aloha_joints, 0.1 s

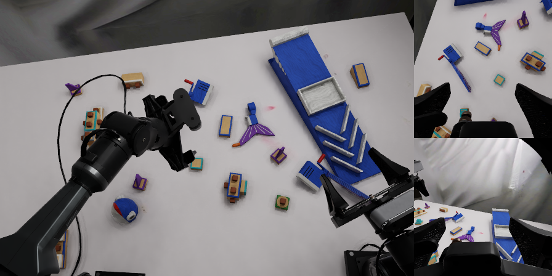R joints 11 0 -1 59 10 -61, 181 -224 241, 93 36 -1, 36 -93 4, 100. L joints -25 88 -67 -4 48 43, 314 98 203, 39 -29 -87, -90 -34 -28, 100. Camera -4 -1 843, 42 6 -91, -8 -99 -10
[-0.436, 1.532, -1.174, -0.068, 0.830, 0.742, 1.00, 0.185, 0.004, -0.023, 1.032, 0.175, -1.066, 1.00]

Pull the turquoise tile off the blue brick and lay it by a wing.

[-0.514, 1.634, -1.222, -0.054, 0.878, 0.776, 1.00, 0.185, 0.004, -0.023, 1.032, 0.175, -1.066, 1.00]
